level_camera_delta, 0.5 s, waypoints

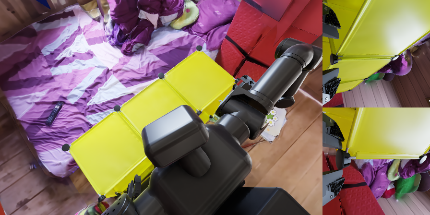R 462 960 571, -15 55 82, 60 -61 51, 40. L -122 902 29, -1 37 93, 40 -85 34, 55. Camera 963, 0 92 39, 100 0 0

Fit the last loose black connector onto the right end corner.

R498500502499500499516 L500500500500500500501
